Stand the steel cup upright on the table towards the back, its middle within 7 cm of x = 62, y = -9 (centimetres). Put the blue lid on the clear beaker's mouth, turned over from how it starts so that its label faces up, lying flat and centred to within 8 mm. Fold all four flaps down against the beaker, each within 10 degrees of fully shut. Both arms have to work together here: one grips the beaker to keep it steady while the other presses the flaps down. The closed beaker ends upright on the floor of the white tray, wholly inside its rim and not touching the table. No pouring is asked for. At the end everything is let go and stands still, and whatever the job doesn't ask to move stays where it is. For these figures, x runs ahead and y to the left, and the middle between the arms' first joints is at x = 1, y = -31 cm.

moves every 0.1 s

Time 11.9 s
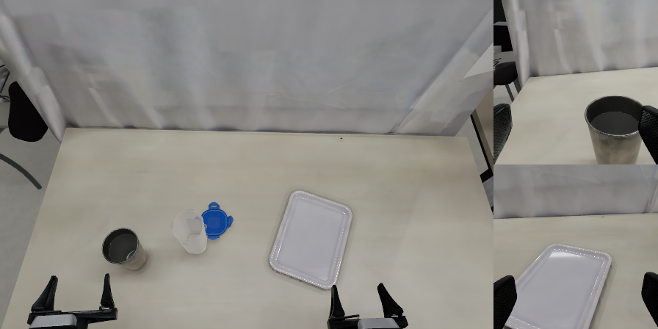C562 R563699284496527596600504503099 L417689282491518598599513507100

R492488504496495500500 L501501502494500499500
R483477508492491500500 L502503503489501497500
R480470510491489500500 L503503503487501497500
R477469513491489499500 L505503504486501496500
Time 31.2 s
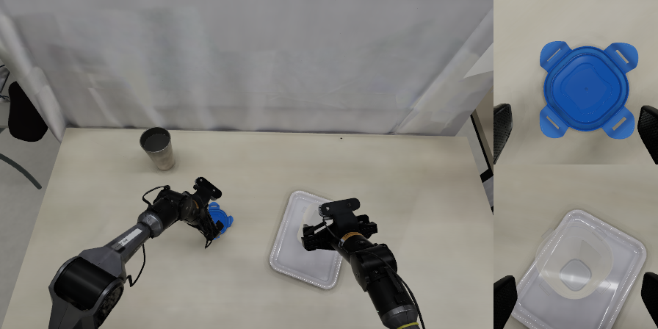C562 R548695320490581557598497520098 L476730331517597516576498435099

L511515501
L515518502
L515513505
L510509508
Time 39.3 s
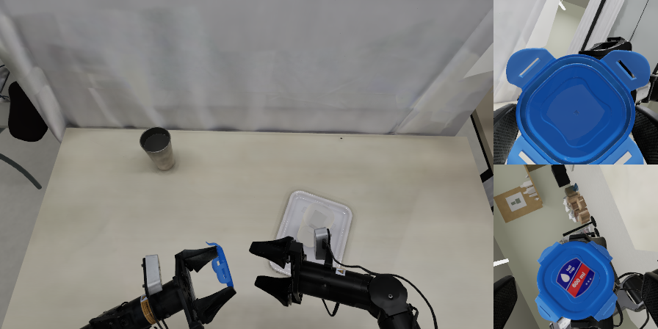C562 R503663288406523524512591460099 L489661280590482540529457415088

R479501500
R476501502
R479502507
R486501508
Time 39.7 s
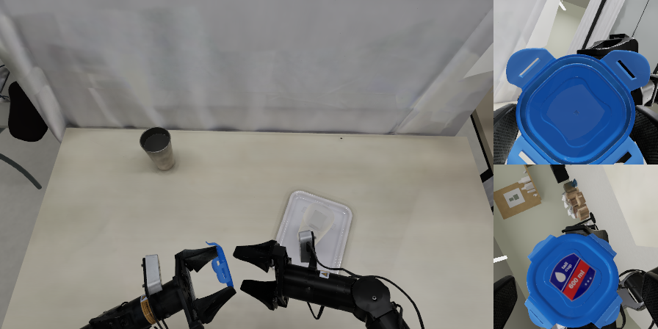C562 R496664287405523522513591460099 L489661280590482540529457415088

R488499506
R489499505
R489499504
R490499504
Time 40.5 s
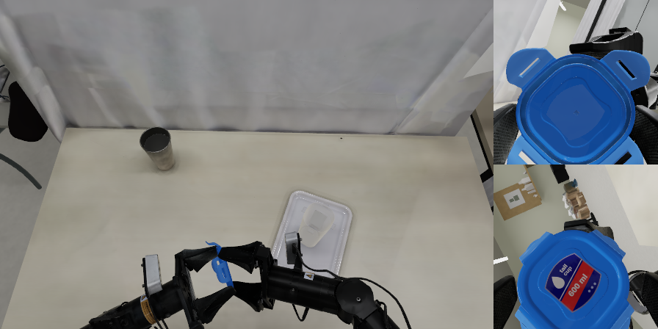C562 R490664286405523523512590459099 L489661280590482540529457415088

R496499505
R498499505
R499499505
R499499505
R499499505502501499494
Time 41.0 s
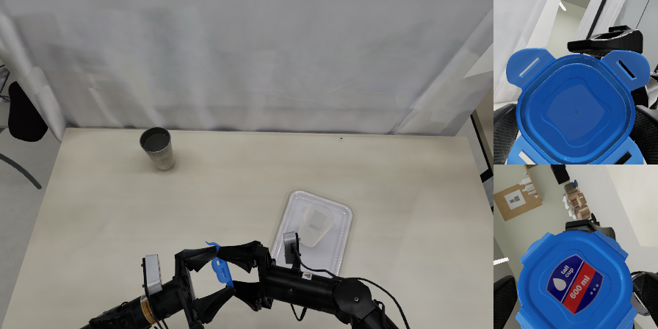C562 R489664286406523523512591459097 L489661280590482540529457415088

R499500504502501499494
R499500503501500500488
R500501501501500500488
R500500500500500500488
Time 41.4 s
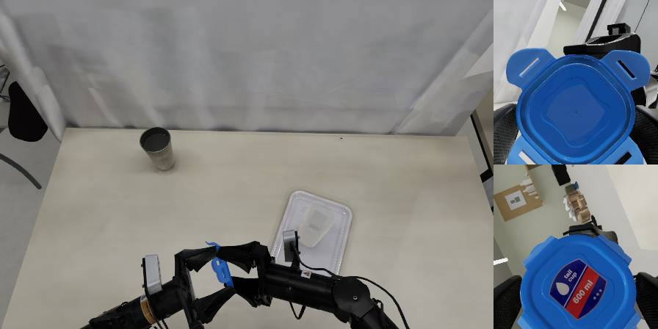C562 R489664287406523524512591461087 L489661280590482540530457415088

R500500499500500500490
R500500500500500500494
R500500500500500500494
R500500500500500500494
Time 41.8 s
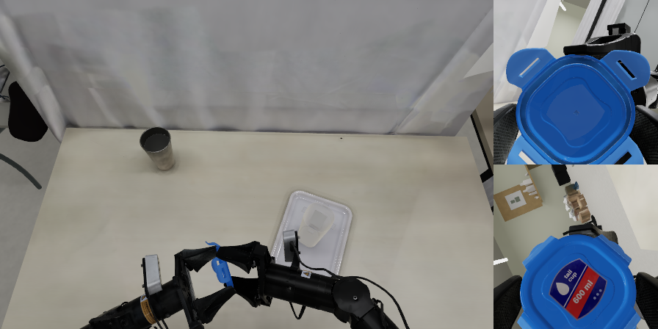C562 R489664287406523524512591461087 L489661280590482540530457415088

R500500500500500500504
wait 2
L500500500500500500514
L500500500500500500513
L500500500500500501508
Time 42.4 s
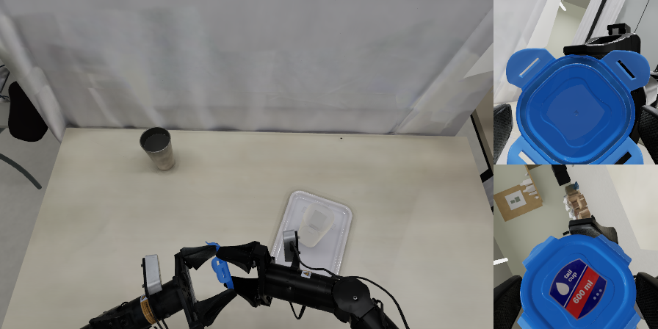C562 R489664287406523524512591461087 L489661280590482540530457415098

hold
hold
hold
L486499495
L472498490
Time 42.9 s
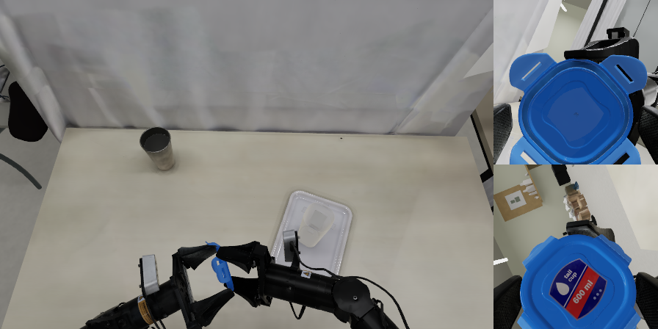C562 R489664287406523524512591461087 L486660279589482541530457415099

L474500490
R505505501504499494500 L472504488
R509511502509498489500 L467503487
R508510501508498489500 L473503489
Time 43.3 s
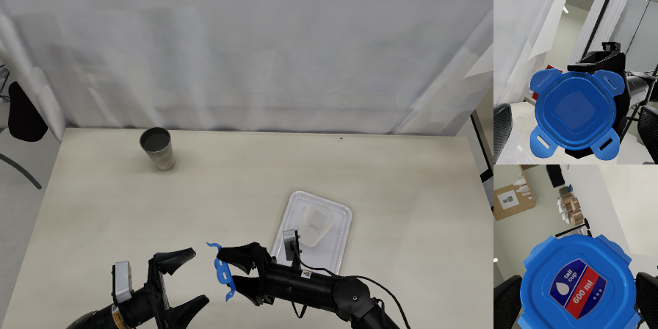C562 R490666288407528524519592465087 L476660276589482542531458415099

R512511502510498487500 L487502490
R514511502511497485500 L497502494
R518514504513497483500 L499501497
R521514504514497481500 L499501498
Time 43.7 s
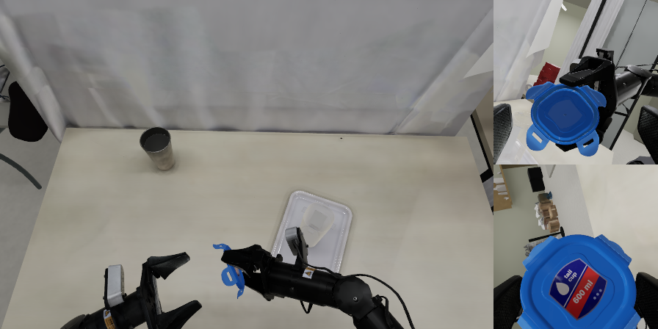C562 R494671289412541526536591477087 L474660275590483540530457415099

R523515505514497481500 L500501498
R525514506513497480500 L500502498
R527515507513497480500
R528515508513497480500
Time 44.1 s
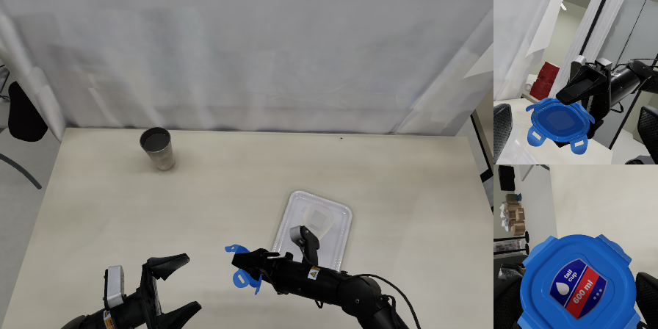C562 R502677291422556528556582491087 L474660274590483540530457415099

R527513508512498482500 L510503511501501504500
R525511508511498483500 L520505522502502508500
R523509507510498485500 L526506529503503511500
R524509507510498485500 L528511531503503513500
